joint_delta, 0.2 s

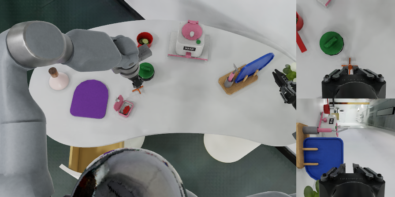R joints 6 18 -103 68 -19 24 67, 528 -462 173, 85 53 1, -1 0 100, 19. L joints -39 -81 120 -80 -117 34 8, 516 42 47, 8 -13 -99, -84 -55 0, 12. Camera 2 -20 1143, 39 2 -92, 4 -100 0

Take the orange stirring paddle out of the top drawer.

R500500500500500500500501 L510491501505495499484488
